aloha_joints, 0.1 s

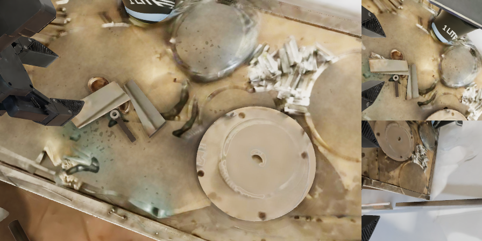R joints 59 -8 -45 -159 -26 43 33, 262 -326 162, 77 23 -60, 28 -96 -1, 103. L joints -34 48 -36 -122 122 81 72, 364 154 101, 33 -17 -93, -63 -77 -9, 74. Camera 222 -151 707, 23 21 -95, 35 -93 -12
[-0.596, 0.845, -0.620, -2.124, 2.125, 1.419, 1.249, 0.72, 1.028, -0.131, -0.786, -2.776, -0.450, 0.749, 0.584, 1.00]

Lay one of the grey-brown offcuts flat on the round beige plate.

[-0.733, 0.839, -0.771, -2.052, 2.181, 1.409, 1.252, 0.73, 1.028, -0.131, -0.786, -2.776, -0.450, 0.749, 0.584, 1.00]
